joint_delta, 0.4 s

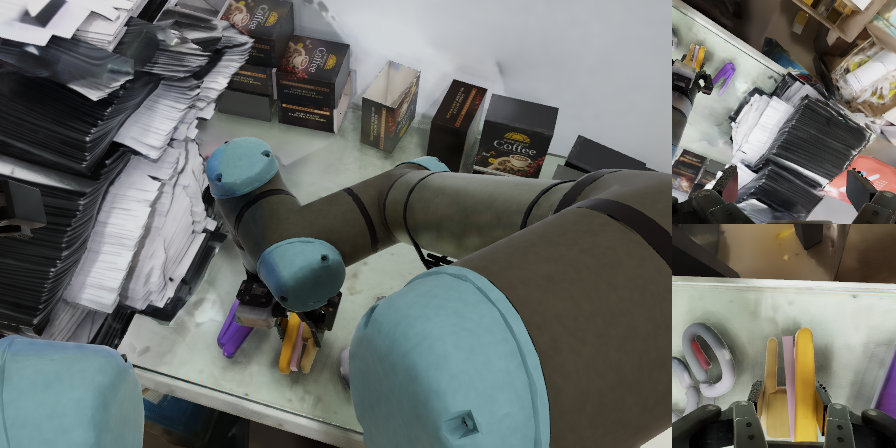R joints 102 -72 115 -123 -96 44, 436 -12 31, -14 -13 -98, 50 85 -18, 44. L joints 72 -128 111 -104 -83 -16, 373 262 441, 51 -3 -86, 1 100 -3, 88. Camera -22 74 893, 58 -17 -80, -28 -96 0

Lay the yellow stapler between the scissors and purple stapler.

R499501500502500499517 L500500500500500500501
